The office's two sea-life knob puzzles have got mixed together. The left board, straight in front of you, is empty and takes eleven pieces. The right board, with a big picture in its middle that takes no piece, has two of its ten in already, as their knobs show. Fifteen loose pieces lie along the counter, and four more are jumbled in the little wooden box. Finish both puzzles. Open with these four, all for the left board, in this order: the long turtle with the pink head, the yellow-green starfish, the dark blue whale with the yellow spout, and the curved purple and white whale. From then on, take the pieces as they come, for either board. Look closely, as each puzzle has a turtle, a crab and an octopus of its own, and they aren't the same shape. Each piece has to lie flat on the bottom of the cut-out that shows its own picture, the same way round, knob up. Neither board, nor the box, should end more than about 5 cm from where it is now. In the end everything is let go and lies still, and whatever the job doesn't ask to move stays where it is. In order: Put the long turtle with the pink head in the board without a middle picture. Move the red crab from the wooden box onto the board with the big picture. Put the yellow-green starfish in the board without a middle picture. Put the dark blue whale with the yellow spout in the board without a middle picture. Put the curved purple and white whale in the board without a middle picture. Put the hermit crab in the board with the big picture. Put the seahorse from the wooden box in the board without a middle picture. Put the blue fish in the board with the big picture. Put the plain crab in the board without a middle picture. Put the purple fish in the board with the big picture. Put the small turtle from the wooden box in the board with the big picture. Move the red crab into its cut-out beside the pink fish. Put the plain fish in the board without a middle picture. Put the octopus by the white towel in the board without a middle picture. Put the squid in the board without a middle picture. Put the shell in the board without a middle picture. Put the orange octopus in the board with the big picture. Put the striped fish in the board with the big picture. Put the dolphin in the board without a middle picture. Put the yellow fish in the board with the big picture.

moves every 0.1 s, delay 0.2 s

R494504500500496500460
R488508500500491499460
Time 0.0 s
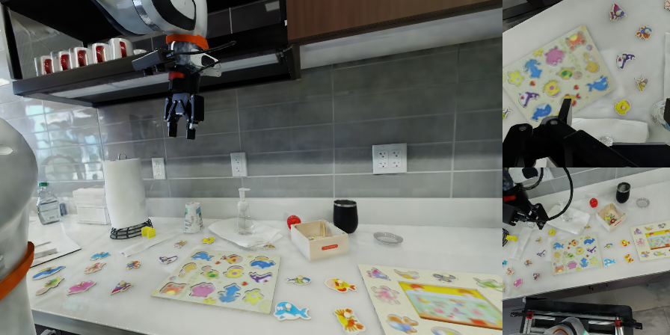C507 R457496382482598502426485566084e425422269

R476516500500485499460
R467523499500482498463
R462527499501480498472
R461529499501479498481
R461529499502479498490
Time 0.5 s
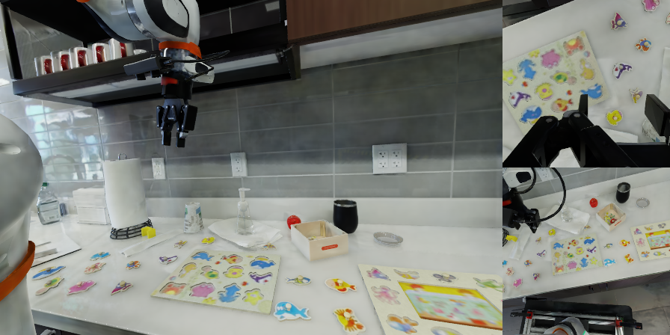C507 R450499382483598498418487556050e425422269

R462528499502479498500
R461528499503479499500
R461528499503478499500
R461529499503478499500
R461529499502479499500
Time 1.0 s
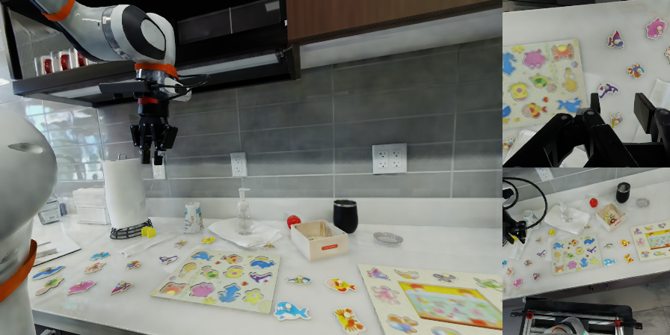C507 R435509381487599494406489532035e426422268

R460529500502479499500
R460528500502479500500
R460528501502479500500
R461528500503479500500
R461528501503479500500
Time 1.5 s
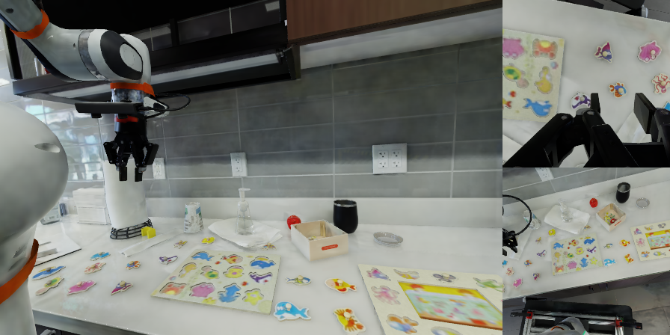C507 R421519381491599492401491506035e427422270

R460529500503478500500
R460528500502478500500
R460528500502479501500
R460528501502479501500
R461529501502479501500
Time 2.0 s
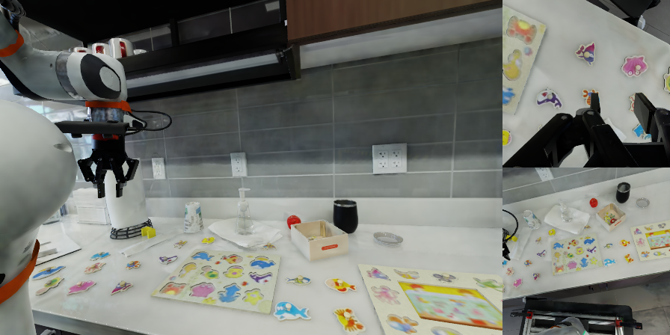C507 R406529381495600492403493478035e427421275

R461529501502478500500
R461529501502478500500
R462528501503478500500
R462528502503478499500
R462527503503478499500
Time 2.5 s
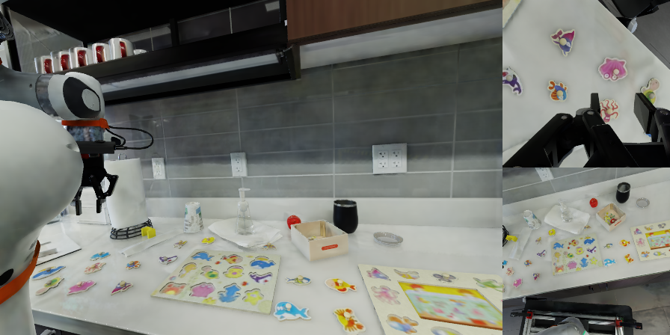C507 R390539380496600492412493454035e426420284

R462527504503478499500
R461526506502478500500
R460526506502478500500
R460528507502478500500
R460530506502478501500
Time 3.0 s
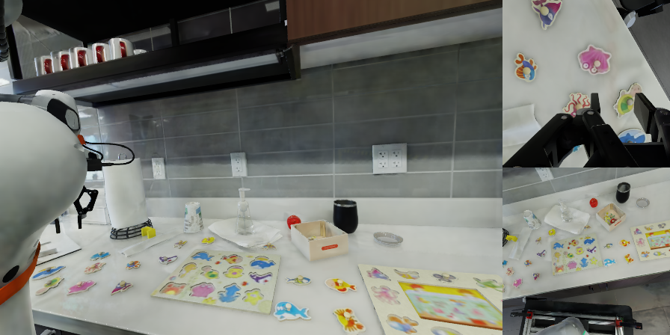C507 R377549379500600494427496432035e424421294

R461532506502478501500
R463534506502478501500
R467538506502478501500
R470540506502478501500
R476543505501478502500
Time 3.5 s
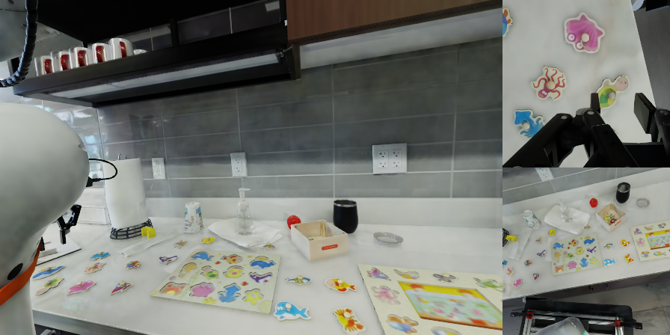C507 R364560380501600497448498415035e422424308

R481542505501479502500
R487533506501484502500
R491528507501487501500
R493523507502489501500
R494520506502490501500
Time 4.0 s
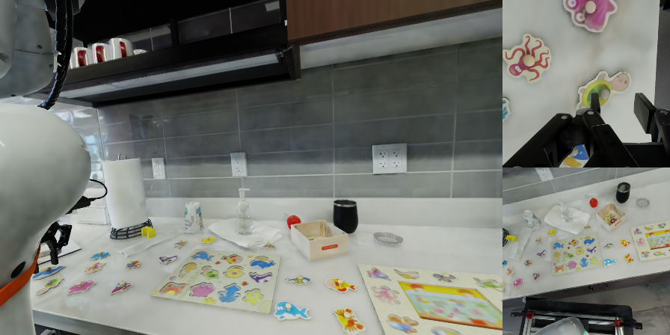C507 R357575379501600498470498405035e419429323

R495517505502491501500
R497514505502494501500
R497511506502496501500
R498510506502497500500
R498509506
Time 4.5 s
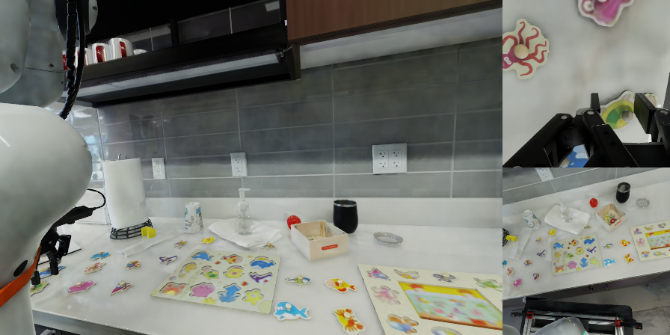C507 R356582379501600498478498402035e418433329

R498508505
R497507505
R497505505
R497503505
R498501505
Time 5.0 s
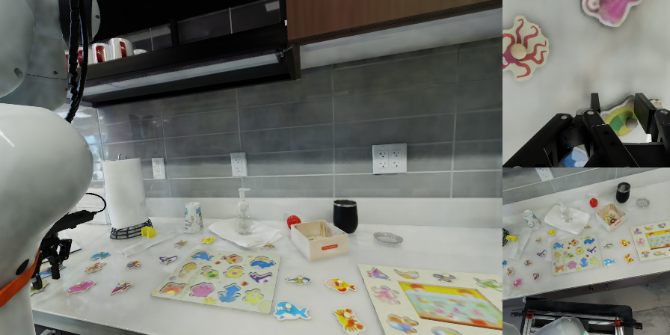C507 R356585380501600498481498402035e417435332

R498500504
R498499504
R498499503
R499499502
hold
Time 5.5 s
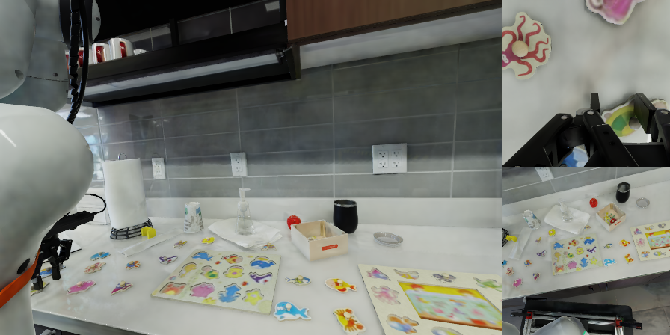C507 R355586380501600499481499402035e416436332

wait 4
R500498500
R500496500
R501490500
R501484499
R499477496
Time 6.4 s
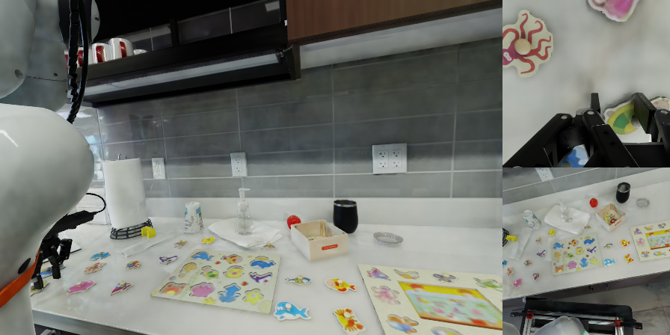C507 R355586381501600500481500402035e416435332

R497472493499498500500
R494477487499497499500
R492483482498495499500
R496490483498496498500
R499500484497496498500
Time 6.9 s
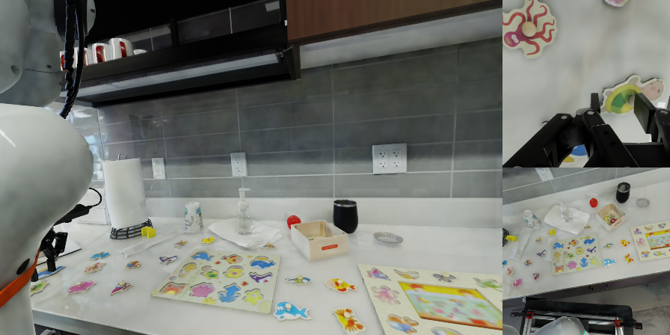C507 R351580381499600502481502402035e416434329

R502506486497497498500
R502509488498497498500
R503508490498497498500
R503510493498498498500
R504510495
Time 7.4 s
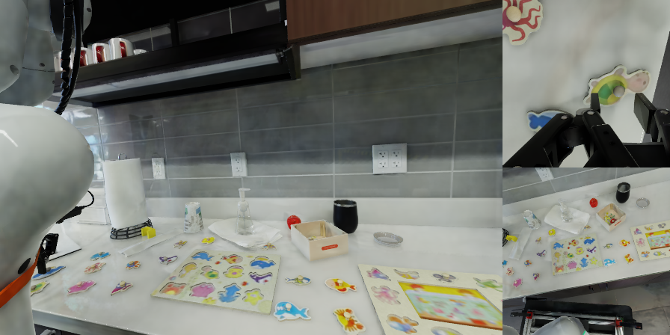C507 R349580378499600501485501401035e415433328

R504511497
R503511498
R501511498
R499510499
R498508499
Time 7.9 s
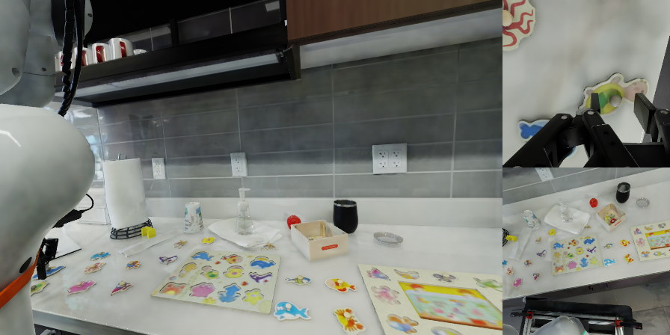C507 R350583377501600500486500401035e415435330

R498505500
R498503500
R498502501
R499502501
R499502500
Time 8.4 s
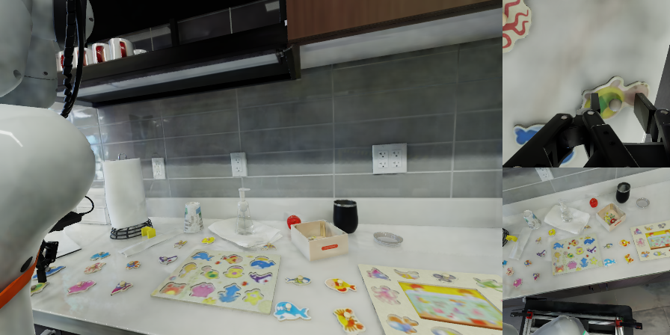C507 R350585376501600500486500401035e414435331

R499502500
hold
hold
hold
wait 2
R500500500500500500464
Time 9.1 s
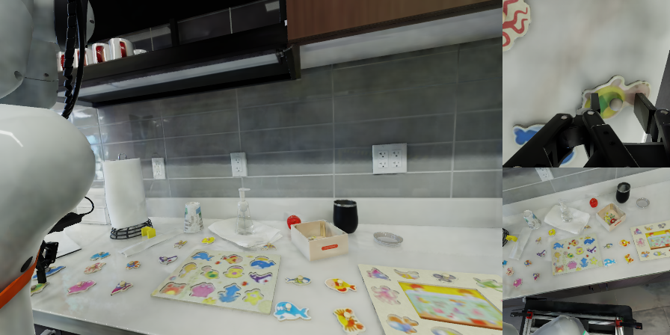C507 R349586376501600500486500401035e414436332

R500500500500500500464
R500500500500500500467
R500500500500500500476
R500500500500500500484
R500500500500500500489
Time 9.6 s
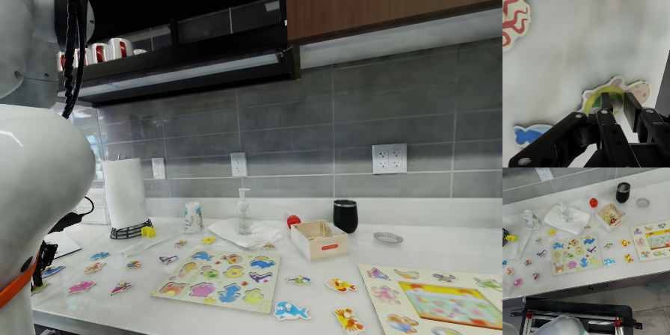C507 R349586376501600500486500401015e414436332

R500497500500500500489
R500494500500500500489
R500486500
R501479499
R507468498500505500490
R515459498500511499490
R531460497500518497490
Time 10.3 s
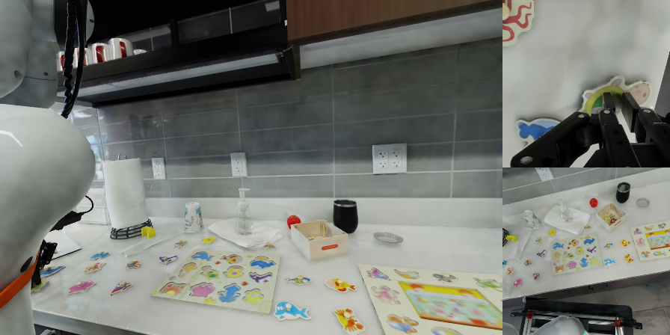C507 R348584377499600500485500401011e414435330

R544465494500522496490
R553474492499525495490
R557481490499527495490
R558487490499528495490
R557490490499528495490
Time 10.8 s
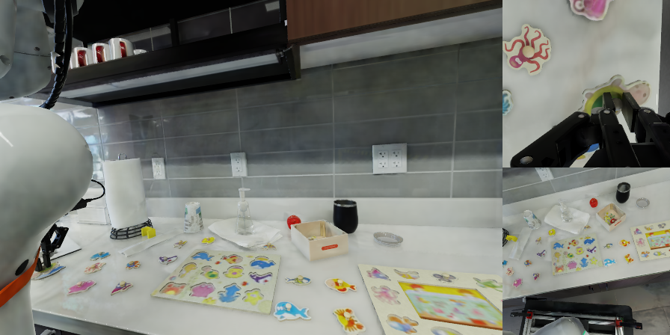C507 R356574380500600501462501407011e418429322

R557492491499528496490
R556493491498529496490
R555493492498529496490
R554493492498529496490
R553493491498528496490
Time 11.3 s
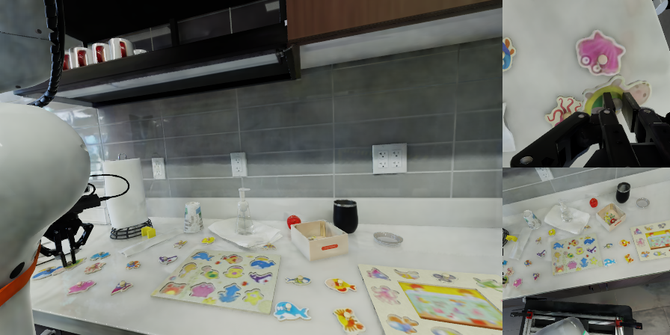C507 R374573381504600500432503427011e422426315

R553493490498528497490
R553493490498528497490
R553493489497528497490
R552494489497529497490
R551494489497529497490
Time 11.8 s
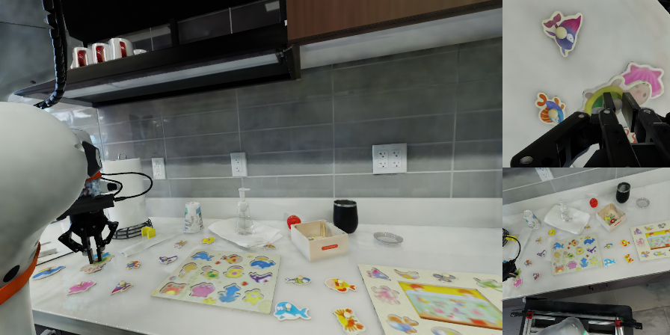C507 R392572383506600498411504455011e426424312

R550494489497528497490
R549494489496528498490
R548494489496528498490
R548494489496529498490
R547494489496529499490
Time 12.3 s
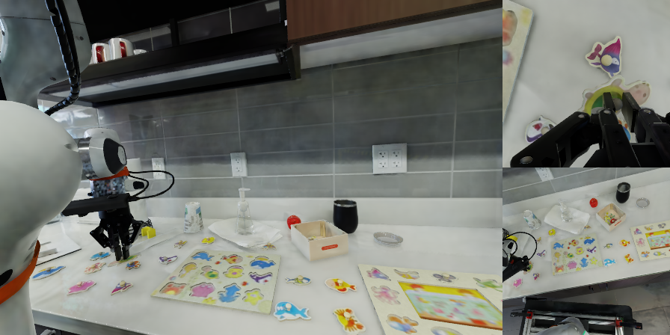C507 R410572384507600494401506489011e429423310

R546495489496529499490
R546495489495528499490
R545495489495528500490
R543494490495528500490
R542494492495528500490
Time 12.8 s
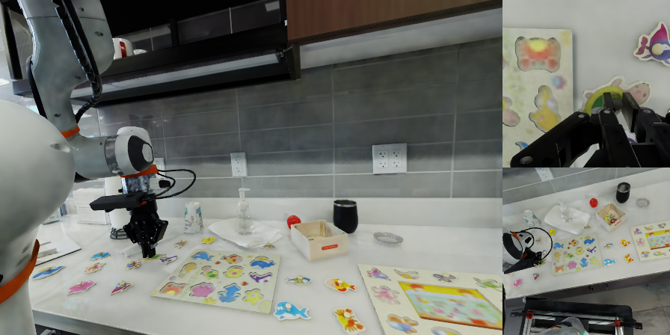C507 R428572384506599490403508525011e433423310

R541494494495528501490
R540495495495529501490
R540497495495529502490
R540499496495529502490
R539503497494528503490
